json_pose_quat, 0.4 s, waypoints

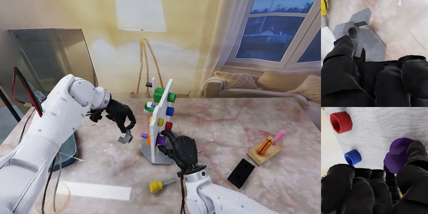R 456 -18 182, 35 93 -14, -83 24 -50, 25, tips -13 -131 179, -13 -171 182, -18 -134 104, -4 -136 98, 14 -135 95. L 514 117 166, -66 -54 -52, 73 -30 -61, 5, tips 20 146 188, 16 162 176, 1 131 108, 14 131 99, 30 132 94. Camera 91 -13 720, 71 0 -71, 1 -100 0
{"right": {"position": [0.456, -0.018, 0.182], "rotation": [0.617, -0.577, 0.489, 0.219], "gripper": 0.025, "thumb": [-0.013, -0.131, 0.179], "index": [-0.013, -0.171, 0.182], "middle": [-0.018, -0.134, 0.104], "ring": [-0.004, -0.136, 0.098], "little": [0.014, -0.135, 0.095]}, "left": {"position": [0.514, 0.117, 0.166], "rotation": [0.028, -0.640, -0.592, 0.489], "gripper": 0.005, "thumb": [0.020, 0.146, 0.188], "index": [0.016, 0.162, 0.176], "middle": [0.001, 0.131, 0.108], "ring": [0.014, 0.131, 0.099], "little": [0.030, 0.132, 0.094]}}

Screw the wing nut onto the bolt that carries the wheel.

{"right": {"rotation": [0.616, -0.577, 0.490, 0.218], "gripper": 0.000, "thumb": [-0.014, -0.131, 0.179]}, "left": {"position": [0.511, 0.111, 0.183], "rotation": [0.026, -0.531, -0.625, 0.572], "gripper": 0.000, "thumb": [0.020, 0.147, 0.188], "index": [0.016, 0.162, 0.177]}}
